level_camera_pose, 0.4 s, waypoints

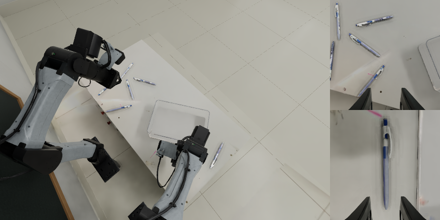R 51 732 142, -20 96 20, 26 -14 96, 30. L -192 534 395, 27 87 41, 84 0 -55, 30. Camera 809, 0 90 44, 100 0 0
R513683286480596520526486596030 L452633349527587541584500445030

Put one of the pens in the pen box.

R509698290479596519526487596030
